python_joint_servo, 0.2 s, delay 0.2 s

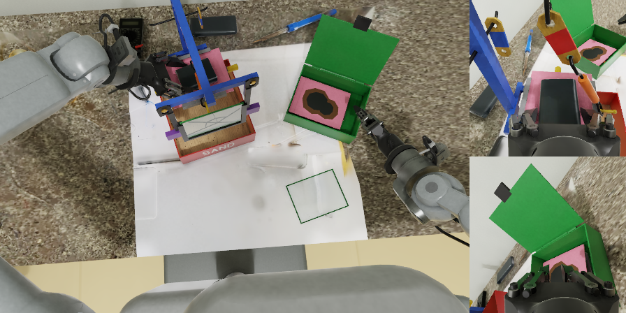R joints 7 -6 -85 118 136 18 -4, 453 -334 127, 82 25 -51, -28 -61 -74, 21. L joints 132 47 -76 -91 -79 12 26, 541 79 194, 23 -64 -73, -94 -34 0, 71. Camera 129 1 1044, 24 -2 -97, -7 -100 0
right.servo_j([0.118, -0.099, -1.486, 2.065, 2.368, 0.311, -0.068])
right.gripper.move(0.021)
left.servo_j([2.301, 0.816, -1.322, -1.594, -1.370, 0.210, 0.459])
left.gripper.move(0.071)

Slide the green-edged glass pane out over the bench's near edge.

right.gripper.move(0.022)
left.servo_j([2.283, 0.799, -1.317, -1.606, -1.366, 0.216, 0.472])
left.gripper.move(0.078)
